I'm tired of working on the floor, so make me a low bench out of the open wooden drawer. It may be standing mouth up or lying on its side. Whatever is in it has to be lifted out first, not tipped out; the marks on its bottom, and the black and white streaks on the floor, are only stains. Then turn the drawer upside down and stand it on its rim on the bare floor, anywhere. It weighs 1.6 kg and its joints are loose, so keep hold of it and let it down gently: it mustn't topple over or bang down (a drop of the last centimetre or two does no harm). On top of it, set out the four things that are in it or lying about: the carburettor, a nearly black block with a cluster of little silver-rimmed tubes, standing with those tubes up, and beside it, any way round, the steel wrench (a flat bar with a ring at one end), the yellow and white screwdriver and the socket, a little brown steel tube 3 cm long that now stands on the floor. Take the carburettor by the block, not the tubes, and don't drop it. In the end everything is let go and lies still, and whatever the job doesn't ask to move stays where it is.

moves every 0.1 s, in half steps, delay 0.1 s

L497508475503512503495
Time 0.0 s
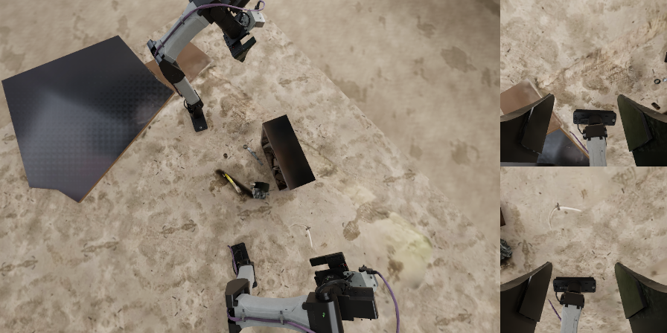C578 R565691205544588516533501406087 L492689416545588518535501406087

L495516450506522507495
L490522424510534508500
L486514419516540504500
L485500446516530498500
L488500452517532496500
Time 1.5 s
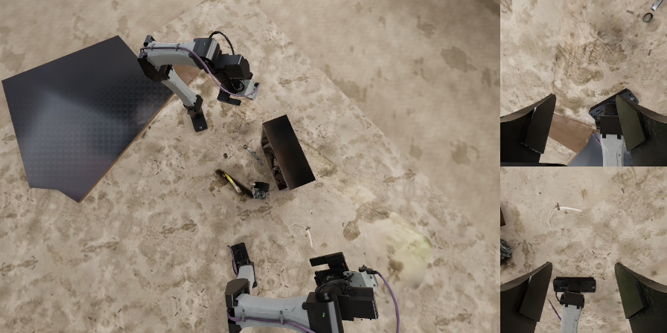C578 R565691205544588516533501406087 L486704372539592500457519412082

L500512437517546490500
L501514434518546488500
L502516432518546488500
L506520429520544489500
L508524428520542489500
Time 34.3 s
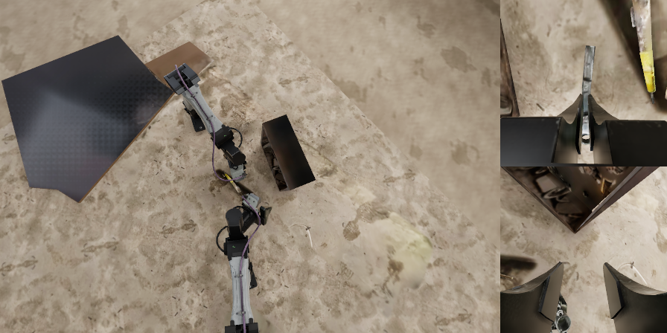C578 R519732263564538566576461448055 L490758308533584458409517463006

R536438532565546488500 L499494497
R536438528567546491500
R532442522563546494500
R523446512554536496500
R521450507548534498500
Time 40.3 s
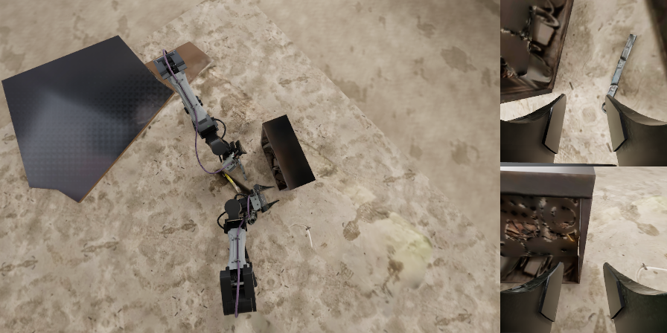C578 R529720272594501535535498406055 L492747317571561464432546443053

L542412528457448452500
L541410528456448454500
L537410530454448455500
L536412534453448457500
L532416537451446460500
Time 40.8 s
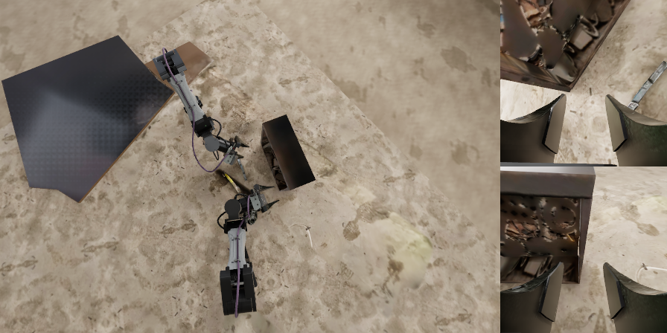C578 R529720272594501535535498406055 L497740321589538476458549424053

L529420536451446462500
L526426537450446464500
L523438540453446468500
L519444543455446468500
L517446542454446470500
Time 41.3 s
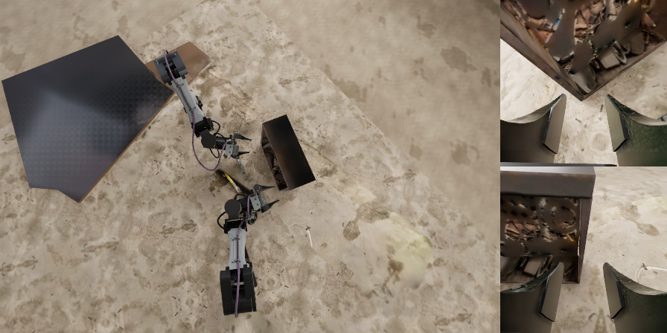C578 R529720272594501535535498406055 L502731326599516495489537408053

L514448540455448473500
L510456532463458478500
L508456527465462481500
L511456522466466482500
L511456520466466482500
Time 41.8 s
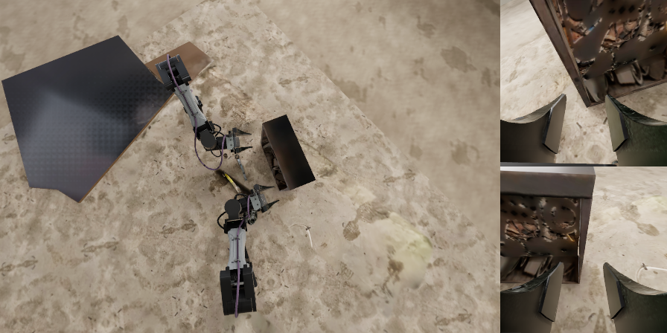C578 R529720272594501535535498406055 L503727332599506515513524404053

L511456515467468484500
L511456515467468484500
L511458515467468484500
L509466515473472487500
L507472514479478489500
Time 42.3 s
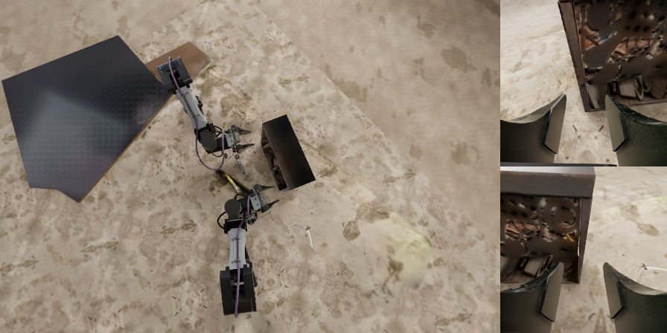C578 R529720272594501535535498406055 L504723333596502527527512404053

L508474512482484491500
L508476508484486491500
L508478508487488495500
L508480508489490495500
L506482507491492496500
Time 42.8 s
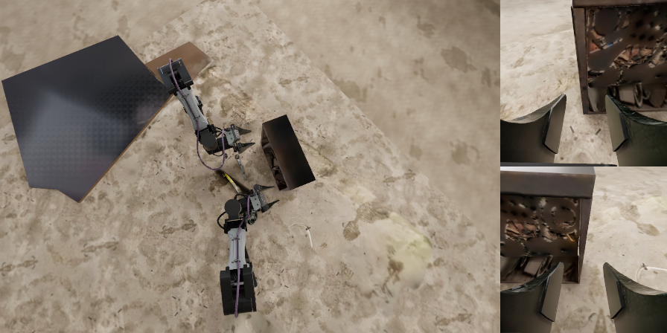C578 R529720272594501535535498406055 L505722334595500532532505405053

L502490505496496498500
L499494502
L500494500
L500494500
L500496500
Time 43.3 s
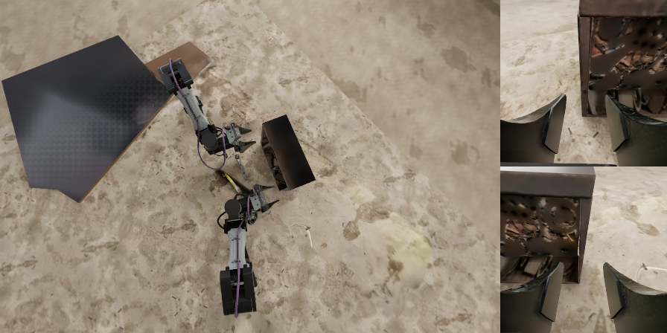C578 R529720272594501535535498406055 L505720335594500535535502406053

hold
hold
hold
hold
hold
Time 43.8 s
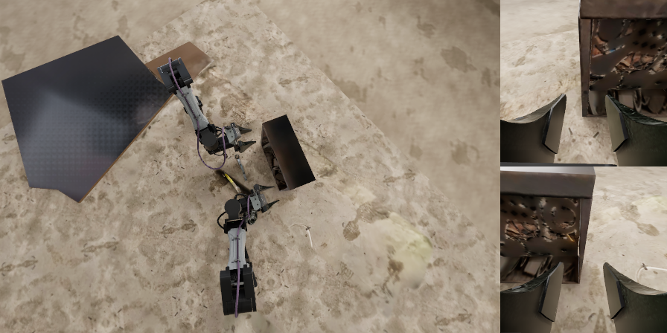C578 R529720272594501535535498406055 L505720335594500535535502406053

R525500508 L528500510
R551502519500502500500 L556502521
R557502524 L563502520
R556496536 L569508511502510501500
R555492544504492500500 L573514502504516502500
R550490542504492500500 L568518498503516503500
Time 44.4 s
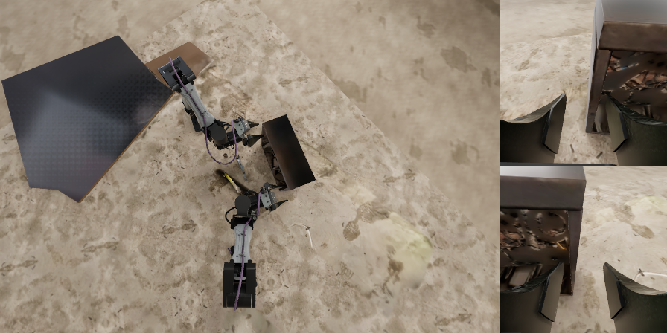C578 R540722273595502530530496405055 L515718342592500540540500408053

R540490538504490500500 L560520492505516504500
R524488531505490498500 L542518483503516503500
R518488529505490498500 L534522481505514504500
R510488524505492498500 L521524481505512504500
R503486519505492498500 L514522482505510504500
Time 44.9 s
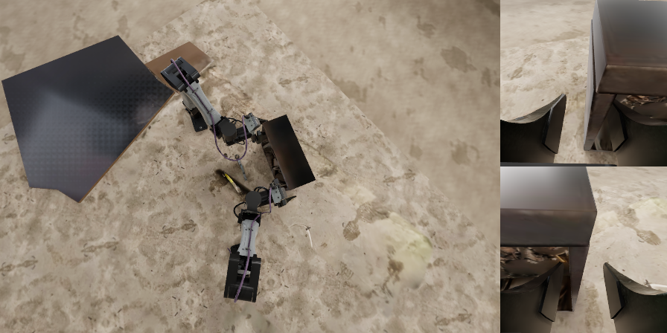C578 R548723277595503531531496405055 L524718345593500538538499407053

R499484517505494498500 L509520482505510504500
R498484514505496498500 L509520484503508503500
R499484513505496498500 L509520484503508503500
R499486513505496498500 L508518486503506503500
R498490510504496500460 L505516487504506502460
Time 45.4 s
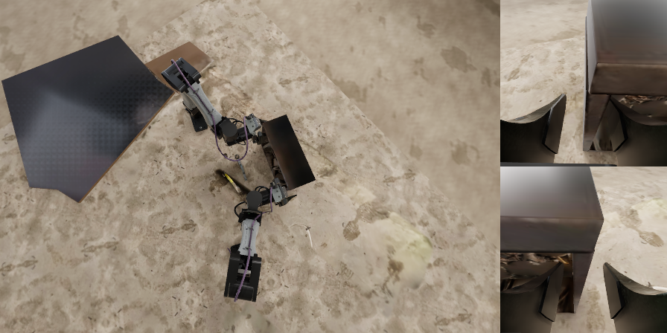C578 R548723278595502532532497405055 L525719344593501536536501407053

R499492508503498499460 L503508493502504501460
R498496504502498501462 L502502496500502500462
R499498502500500500484 L501496498499500497484
R501500498496500498488 L501498498499500497485
R501502498493500497489 L499498497499500497485
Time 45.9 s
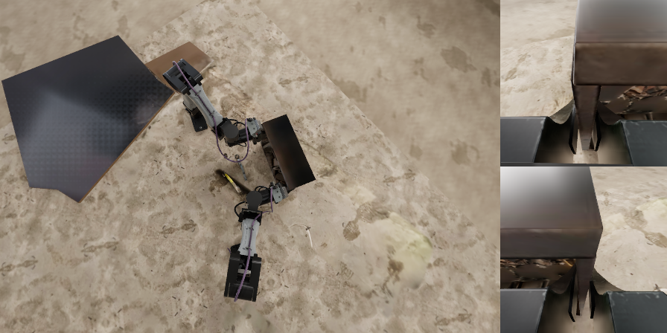C578 R548721280594501534534502406012 L525721343594501534534502406015

R500502496492500499490
R500502496492500499490
R500504496490500498490
R500504496490500498490
R500492496490500498490 L500486500
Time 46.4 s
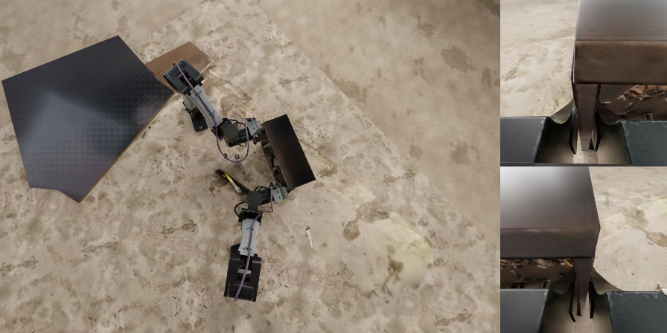C578 R548721280594501534534503406011 L525721343594501535535502406015

R500482496490500498490 L500476500
R502460496490500498490 L500456500
R500440496490500498490 L501434498
R500430496491500496490 L498424499
R501422492492500494490 L495412496
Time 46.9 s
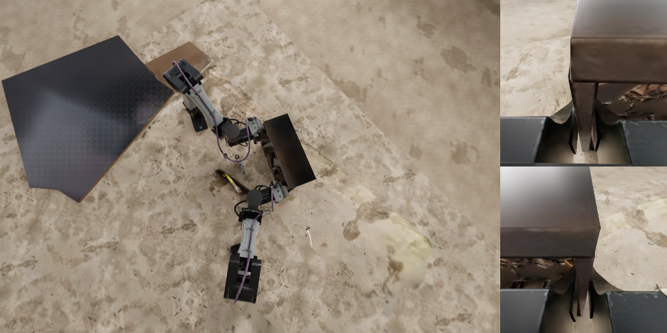C578 R548720280594503534534501406011 L526721344593502536536502407015

R501426492496502494490 L496414494
R501432492499502493490 L499416493499502493490
R503438493499504493490 L499422493499502491490
R503442493501504492490 L499426493499502491490
R503442493501502492490 L499424493499504491490
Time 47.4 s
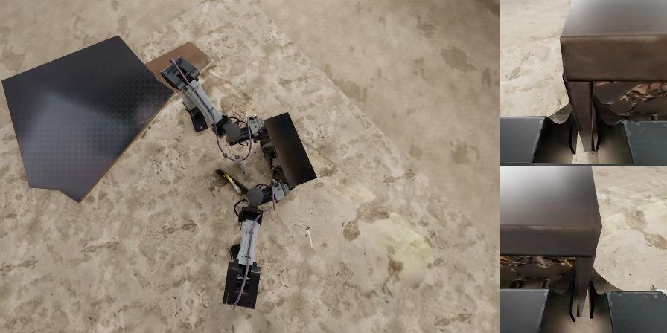C578 R547718280593505535535499406011 L526719344593505536536504407016

R501440492501502492490 L499424493498504490490
R501440492501504492490 L499424493498504490490
R503444493501504492490 L499428493498502490490
R503458493499504491490 L498442495498502490490
R504478491498504495490 L499464493497502492490
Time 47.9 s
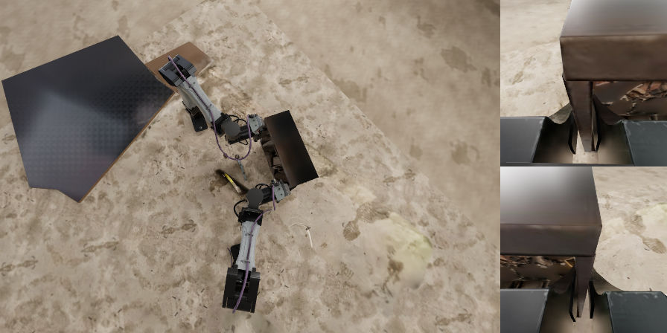C578 R548712281593503536536499407011 L526713344593503536535504407016

R501496492 L499482493496502494490
R503504493 L499492493495502496490
R503506493 L498492495495502496490
R524504504 L519490506495502496490
R543502516499504497490 L541488515496502494490
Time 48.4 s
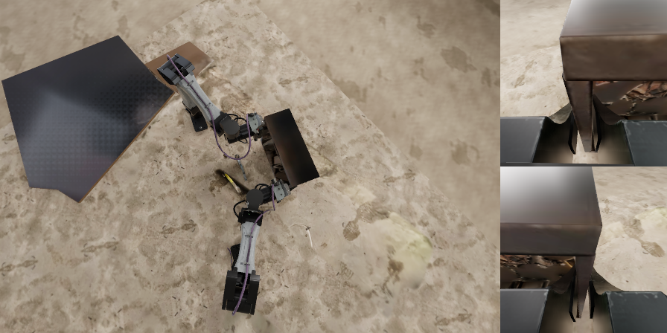C578 R548710281593501536536499407011 L526711344593502535535504407016

R568500528 L568486524496502494490
R589502537 L588488532498502495490
R585512531 L585498524
R584518526 L587504521495502496490
R586518527 L589506521494504498490
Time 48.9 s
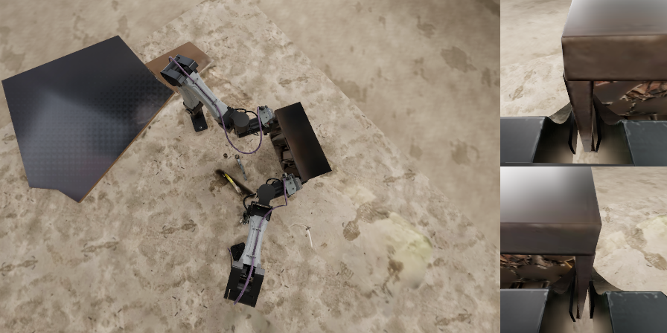C578 R559706286594499535535500406011 L537707349594501535535504406016

R588516528 L590504524494504498490
R591516531 L593504526494504498490
R592518529497502503490 L593504526494502498490
R590518528 L591506525494502498490
R589520530 L591506525495502496490
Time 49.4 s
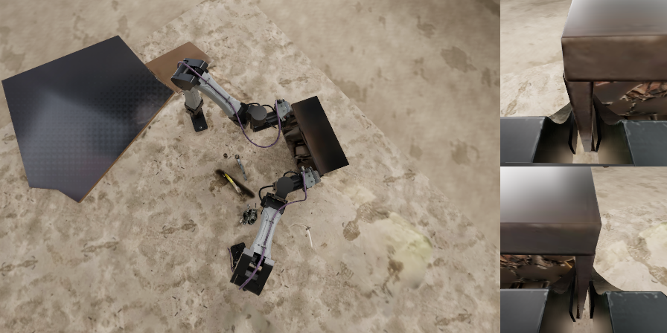C578 R575705291594499534534500406011 L553706355594500535535504406016

R591520531 L591506525495504496490
R585520529 L585504524495504496490
R585518529497500503490 L587504525495504496490
R587518530 L590500524497504497490
R569518522 L569502517
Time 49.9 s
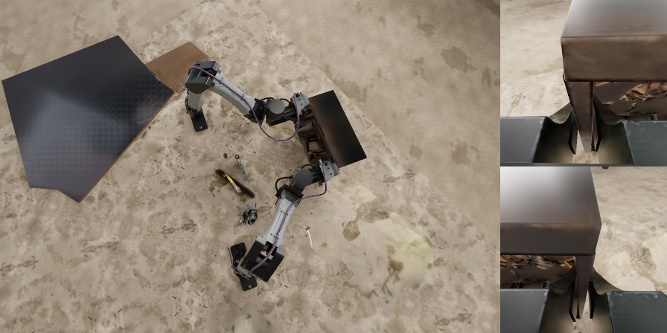C578 R590704297594499534534499406011 L569706361594501535534503406016

R559524520 L560508516
R555530518499500502490 L555512514
R546548515 L546530510498502495490
R532568511 L532550507498502495490
R517584505 L517566501498502495490
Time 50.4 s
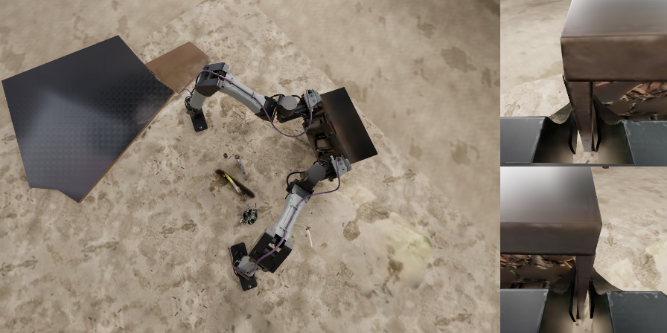C578 R600706300594500534534498406011 L579708364594502534534504406016

R514586503 L513568499497502492490
R508574501 L507556499498502490490
R506570502 L504554500496502490490
R504562502 L503546499496502488490
R504554502504500495490 L503540499497502486490
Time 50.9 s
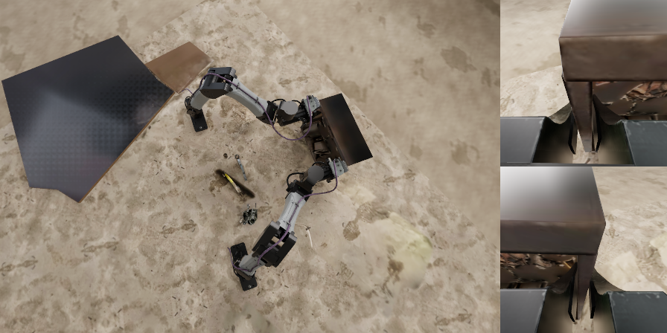C578 R601717301594503533533497406012 L580719364594505534534505406016

R504546500504500495490 L503532499497502486490
R504544500 L503530499496502488490
R503548499 L503534499496502490490
R503552499 L501540498496502490490
R502556501 L501546498493502491490
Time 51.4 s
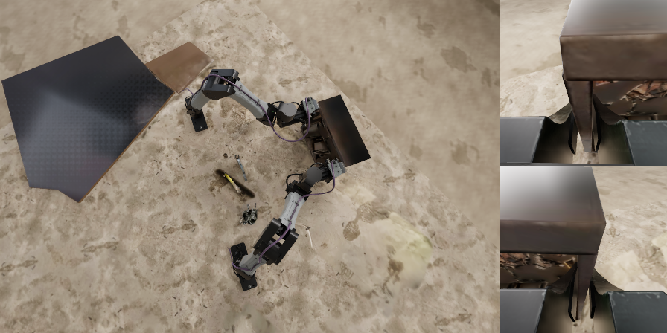C578 R601720301594500533533498406012 L580721364594503534534505406016

R502560501 L501552498492502492490
R500562500 L501554498492502492490
R500560500 L499552497492502494490
R498560499 L498552499493502497490
R498558499 L496552498493502497490
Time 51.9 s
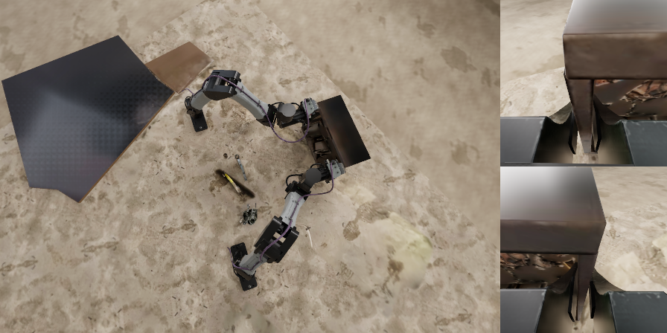C578 R602721301594498533533499406012 L581721364594500534534505406016

R498558499 L496552498493502497490
R498558499 L497552497493502497490
R498558499 L499550497492502499490
R498558499498500506490 L499550497494502504490
R498558499498500506490 L499550497497502507490
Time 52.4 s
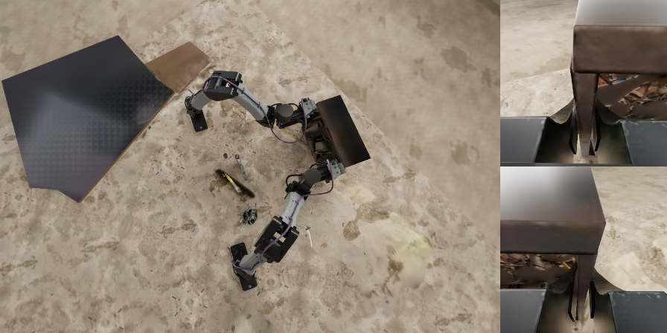C578 R602721301594497533533499406012 L580721364594495534534502406015

R498558499498500506490 L499552497496502509490
R498558499498500506490 L499550497495502511490
R498558499498500506490 L499550497495502511490
R498558499497500507490 L499550497495502513490
R496558498495498507490 L501550498495502513490
